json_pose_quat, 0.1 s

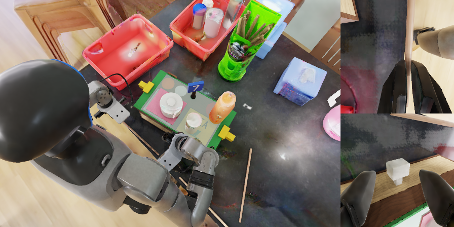R 147 -123 71, 9 46 -88, 13 87 47, 47. L 150 90 49, -8 -25 -97, -96 28 1, 6. Camera -4 -202 809, 31 15 -94, 43 -90 -1
{"right": {"position": [0.147, -0.123, 0.071], "rotation": [0.026, 0.075, 0.967, 0.241], "gripper": 0.047}, "left": {"position": [0.150, 0.090, 0.049], "rotation": [0.107, 0.596, -0.792, 0.076], "gripper": 0.006}}

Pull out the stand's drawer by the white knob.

{"right": {"rotation": [0.027, 0.075, 0.967, 0.241]}, "left": {"position": [0.152, 0.125, 0.085], "rotation": [0.110, 0.629, -0.763, 0.104], "gripper": 0.000}}
